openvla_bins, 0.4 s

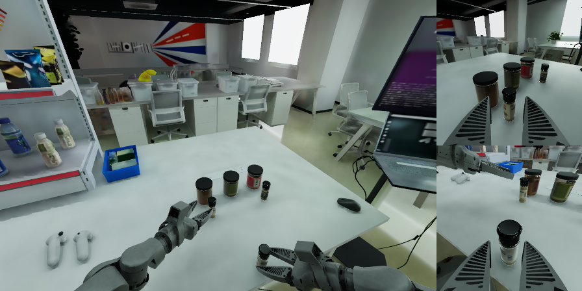R 165 404 623, -67 24 70, 60 -38 70, 66. L -64 257 735, 42 -13 90, 89 24 -38, 69. Base. Camera 716, 1 -87 -49

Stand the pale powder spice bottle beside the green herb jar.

127 127 133 130 128 129 32 122 119 104 127 129 129 149 128 128 128
